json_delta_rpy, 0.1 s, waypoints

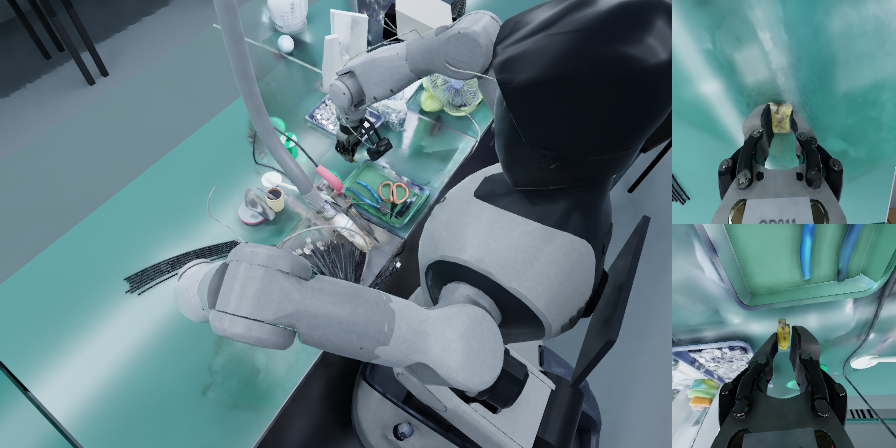R 483 -227 48, 0 0 -100, 17 99 0, 15. L 387 282 13, -11 -32 -94, -95 31 1, 24. Camera 18 494 950, 33 -46 -83, -82 -57 -1

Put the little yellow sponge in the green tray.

{"right": {"position": {"x": -0.5, "y": -2.8, "z": 2.0}, "rotation": {"roll": -0.3, "pitch": -0.2, "yaw": -31.9}, "grip": 0.00}, "left": {"rotation": {"roll": 0.1, "pitch": -0.6, "yaw": -0.4}, "grip": 0.05}}
